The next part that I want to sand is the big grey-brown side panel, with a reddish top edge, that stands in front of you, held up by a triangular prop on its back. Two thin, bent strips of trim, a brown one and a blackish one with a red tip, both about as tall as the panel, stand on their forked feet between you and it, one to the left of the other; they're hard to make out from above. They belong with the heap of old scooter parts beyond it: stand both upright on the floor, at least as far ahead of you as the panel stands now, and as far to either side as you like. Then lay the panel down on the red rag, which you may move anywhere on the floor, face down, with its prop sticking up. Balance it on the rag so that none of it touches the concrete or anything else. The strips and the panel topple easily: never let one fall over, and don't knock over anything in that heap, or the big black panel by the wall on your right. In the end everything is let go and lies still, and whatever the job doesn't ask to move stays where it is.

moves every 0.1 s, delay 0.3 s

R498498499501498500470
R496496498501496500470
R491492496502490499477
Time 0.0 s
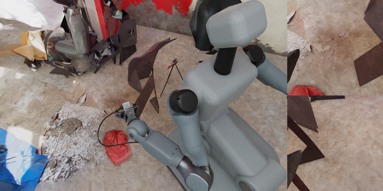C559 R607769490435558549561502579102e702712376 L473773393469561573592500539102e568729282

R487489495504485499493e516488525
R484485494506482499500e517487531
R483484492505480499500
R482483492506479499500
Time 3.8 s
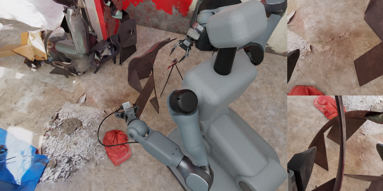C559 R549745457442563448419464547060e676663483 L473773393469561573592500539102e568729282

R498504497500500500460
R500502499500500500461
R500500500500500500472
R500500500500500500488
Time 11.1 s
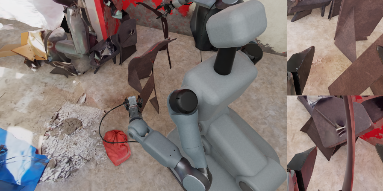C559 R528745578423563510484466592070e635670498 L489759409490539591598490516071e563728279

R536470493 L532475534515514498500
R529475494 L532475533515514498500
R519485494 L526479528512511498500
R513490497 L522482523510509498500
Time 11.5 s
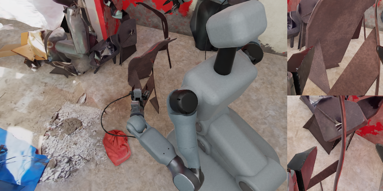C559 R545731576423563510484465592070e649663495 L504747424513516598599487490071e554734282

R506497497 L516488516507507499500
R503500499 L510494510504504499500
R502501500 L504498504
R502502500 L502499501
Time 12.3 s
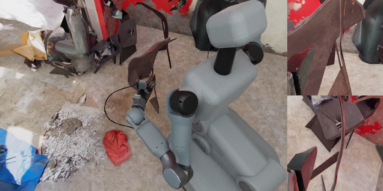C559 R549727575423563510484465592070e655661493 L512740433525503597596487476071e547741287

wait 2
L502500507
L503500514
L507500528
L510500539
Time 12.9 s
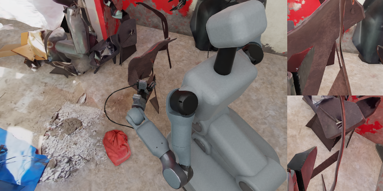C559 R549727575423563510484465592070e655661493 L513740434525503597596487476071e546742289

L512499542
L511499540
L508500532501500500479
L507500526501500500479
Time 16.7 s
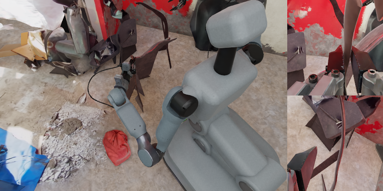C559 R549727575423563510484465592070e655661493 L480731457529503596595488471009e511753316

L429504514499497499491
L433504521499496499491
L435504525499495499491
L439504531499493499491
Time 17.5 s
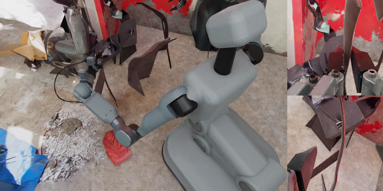C559 R549727575423563510484465592070e655661493 L431731471519502598598488481009e485744341

L463517527499494498491
L475520518499496499491
L485521512
L494518505
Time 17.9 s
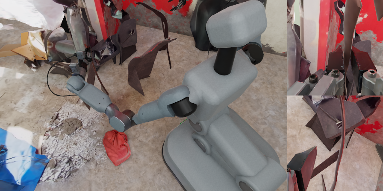C559 R549727575423563510484465592070e655661493 L411735485509502600599488492009e479738357

L499513502
L501507501
L502504501
L502503501
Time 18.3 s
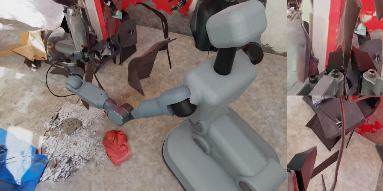C559 R549727575423563510484465592070e655661493 L408740487507502600599487493009e478736362

L502503501
L502503501
L502503501
L502503501
L502503501
L502502501
L501502501
L501502500
L501502500
hold
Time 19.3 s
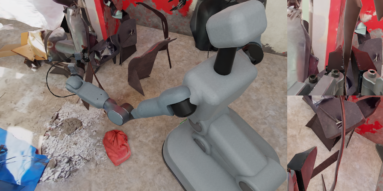C559 R549727575423563510484465592070e655661493 L409740488508503600599487493011e478736362

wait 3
L500501500500499500527
L500501500500499500527
L500500500500500500523
L498494500501500500507
L497495500
L498498499
L498498499
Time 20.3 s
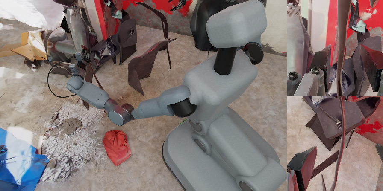C559 R549727575423563510484465592070e655661493 L409741488508503600599487493034e478737362

L497498492500500500526
L497499485500500500526
L497500467500499501520
L499501454500499500506
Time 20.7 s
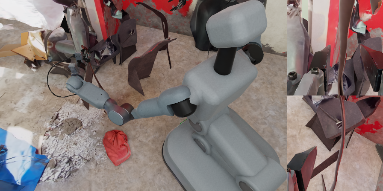C559 R549727575423563510484465592070e655661493 L408741486508503600599487493048e479737359

L509509444497495500500
L521515443495492501500
L543528457493488502500
L554533472491484502500
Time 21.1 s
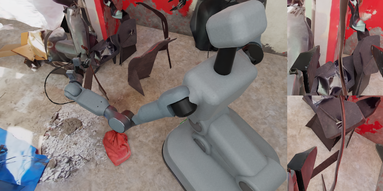C559 R549727575423563510484465592070e655661493 L407741470503504600599486498060e484742347

L567536482491484501500
L566534484491483502500
L564533489492484502500
L564534494494485502500
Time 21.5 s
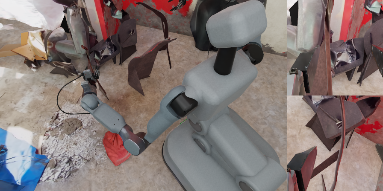C559 R549727575423563510484465592070e655661493 L424756456480517597597488522060e506754325

L563537501495486502500
L564540506496487502500
L562540513497489503500
L560543518497490503500e534499502
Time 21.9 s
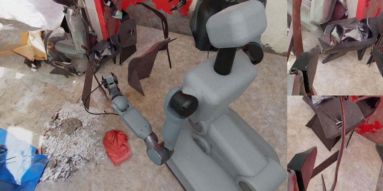C559 R549727575423563510484465592070e655661493 L448774452453526584587497549060e538761317

L558546523498491503500e520500506
L559549526498493504500
L559551527498493503500
L556550527499493504500e514507530
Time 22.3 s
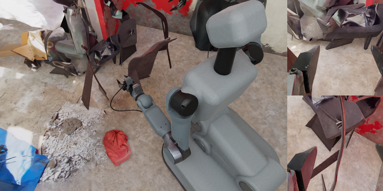C559 R549727575423563510484465592070e655661493 L469789458438524575578505563060e555762321

L554549527499493504500e497509531
L554550527497494504500
L548541525498496503500
L540534521498497504500e471509538
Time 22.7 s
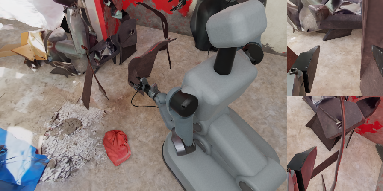C559 R549727575423563510484465592070e655661493 L486805466428520567569510571060e559764331

L525523513498498503500e474506530
L519514512499501503500
L508507505
L505504503e495501505
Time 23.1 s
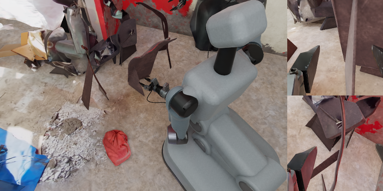C559 R549727575423563510484465592070e655661493 L502818474423518561563514576060e552767343

L502500502e494500502
L501499502
hold
hold
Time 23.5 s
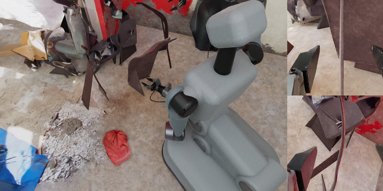C559 R549727575423563510484465592070e655661493 L503819475423517561563515576060e550768347

hold
L496502504
L490503509
L477504519
L467506526e470499530
L463506528e465498534
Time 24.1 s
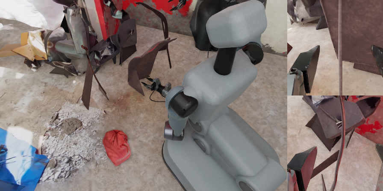C559 R549727575423563510484465592070e655661493 L502820476423517562564515575060e547768350

L467504528
L475505522499500500491
L480505517499499500491
L486503512500500500477e483495517
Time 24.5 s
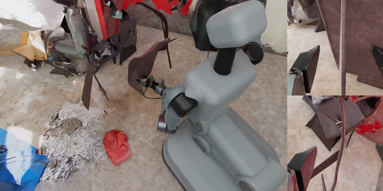C559 R549727575423563510484465592070e655661493 L488823487423517561564515576059e538767360

L491503507500500500482e481496512
L496499504500501501460
L500499502500500500461
L500500500500500500471
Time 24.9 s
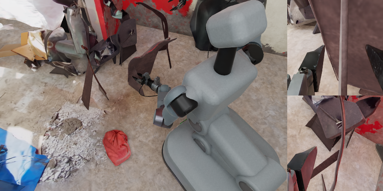C559 R549727575423563510484465592070e655661493 L482824491423518561563515576039e534766366

L500500501500500500490
L502500502
L502500501
L502500501
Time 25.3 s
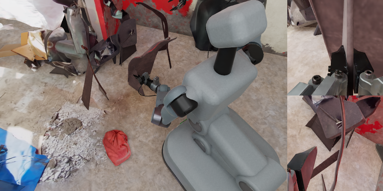C559 R549727575423563510484465592070e655661493 L482824491422518561563515576005e532765367

L502493501
L502486501
L502476502
L501468504e482498492
L501474506e484498497
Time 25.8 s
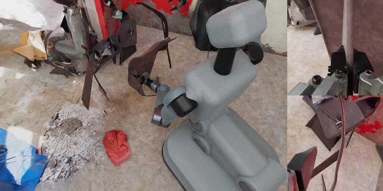C559 R549727575423563510484465592070e655661493 L482824491423519561563516576005e530765366

L501482508503501501496
L501491505
L500493504
L500494503
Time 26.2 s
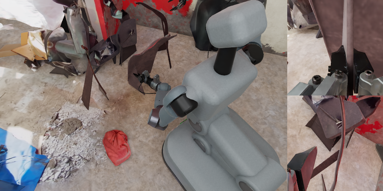C559 R549727575423563510484465592070e655661493 L482817491423519561563516576005e527765363

L501495502
L501497501
hold
hold
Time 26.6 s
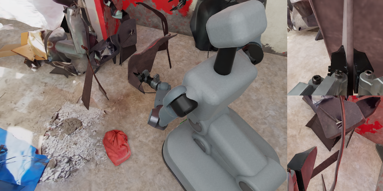C559 R549727575423563510484465592070e655661493 L482816491423518561563515576005e527765363

hold
L498498496498501500496
L497497491495502500496
L491493478490503499496
L488489468487504498496e467494460
L484482459484505497496e462489452
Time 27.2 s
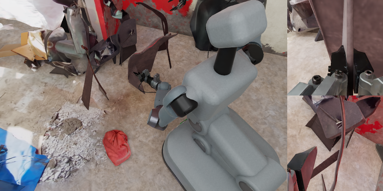C559 R549727575423563510484465592070e655661493 L482815490423520561564518575005e523765359

L484478456482506497496
L485479454482506497496
L482480452482505497496
L481485449481504497496
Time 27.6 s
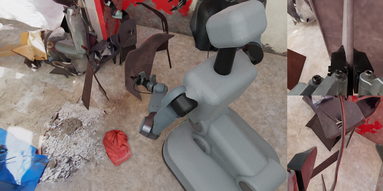C559 R549727575423563510484465592070e655661493 L476812474429538559570533563005e512761344

L481488448481504498496
L480493446481504498496
L479496444481504497496
L477499441480503498496e430431490
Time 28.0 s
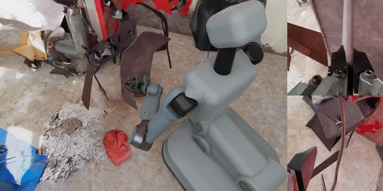C559 R549727575423563510484465592070e655661493 L469808453434557550575546547005e498750328

L475499442480504500496
L478505441480503499496
L478511436479502498496e462435502
L476513435479502498496e469439505
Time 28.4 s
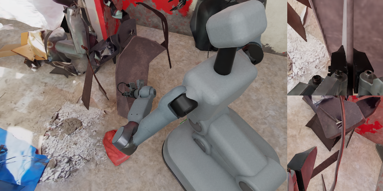C559 R549727575423563510484465592070e655661493 L461809429440572534580553529005e479730322

L475514435480502499496
L476518434481501498496
L477521431481499497496
L475521430481498498496
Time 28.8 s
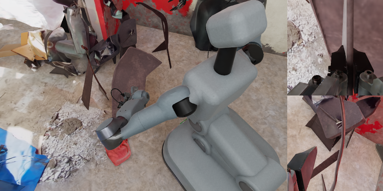C559 R549727575423563510484465592070e655661493 L454816401445583511584554508005e465705323

L476521432482499498496e490472516
L477522431483498497496
L478521430483498496496
L479523430484497496496e496490513
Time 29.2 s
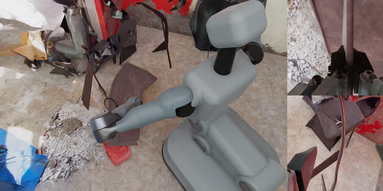C559 R549727575423563510484465592070e655661493 L448826374450586490587550496005e461693327

L479524430485497496496
L481526440487497497496
L484527447489497498496
L490526464493498498496
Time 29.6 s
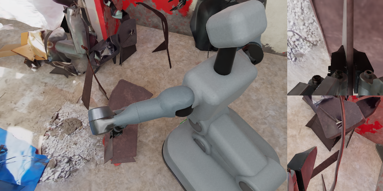C559 R549727575423563510484465592070e655661493 L444834352457586474590542489005e459690331

L492523473495499499496e497511529
L494516484497499500496e497507531
L494508490
L495503490
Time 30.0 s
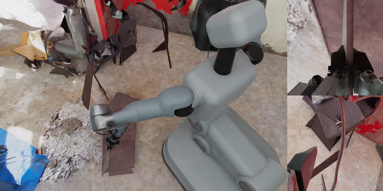C559 R549727575423563510484465592070e655661493 L440846339460585466592538487005e459694338

L496501490
L497500490
L497500490
L497500491
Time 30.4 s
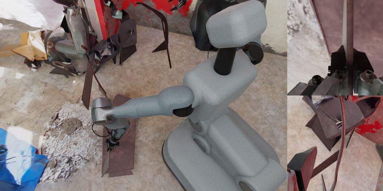C559 R549727575423563510484465592070e655661493 L440847339460585465592538487005e458695343

L497500491
L498499491
L498499491
L498499492498499501526
L498499492498499501526
L499500496499500500522
L500500499500500500507
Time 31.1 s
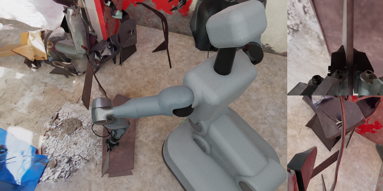C559 R549727575423563510484465592070e655661493 L439847337460584464592538487015e458695343

hold
hold
hold
hold
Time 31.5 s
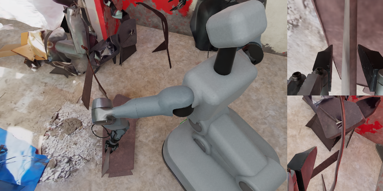C559 R549727575423563510484465592070e655661493 L439847336460584463591538487029e458695343

L503495503
L505490505
L512477511
L517467515e497473502
L524459521501500499540e497467501
L524454524501501499540
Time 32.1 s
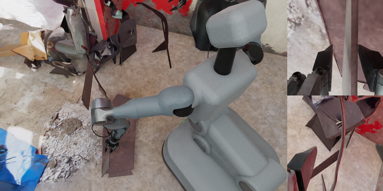C559 R549727575423563510484465592070e655661493 L441841338459583463591539487029e458690342

L523460521501500499532
L520467517501500499513
L513477512e499477518
L508485508e499481521
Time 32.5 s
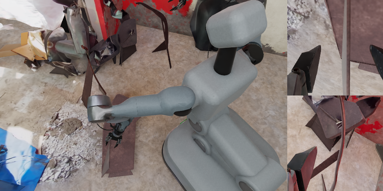C559 R549727575423563510484465592070e655661493 L449824345460584463591539488068e457680342

L503493503
L501498501
hold
hold
